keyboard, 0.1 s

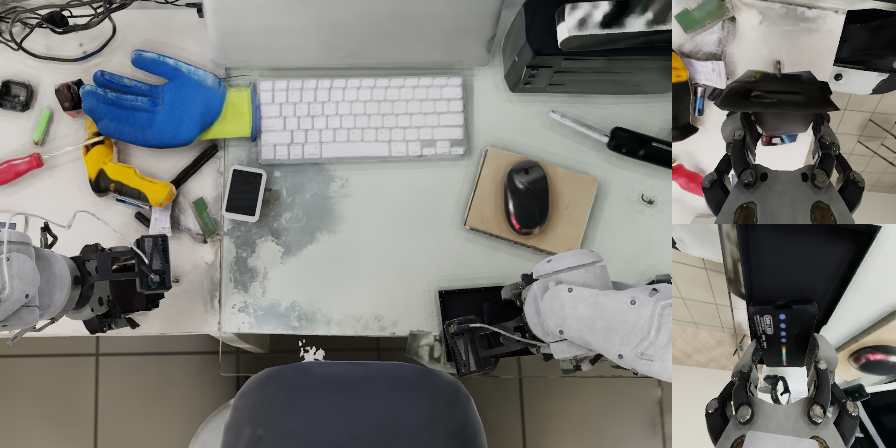R 251 1143 77, 0 100 0, -25 0 97, 65. L -277 1154 114, 34 94 5, 14 1 -99, 74. Camera 1166, 0 98 17, 100 0 0

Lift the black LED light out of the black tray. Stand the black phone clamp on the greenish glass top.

R> d1 r5 x41 L> r9 s1 x41
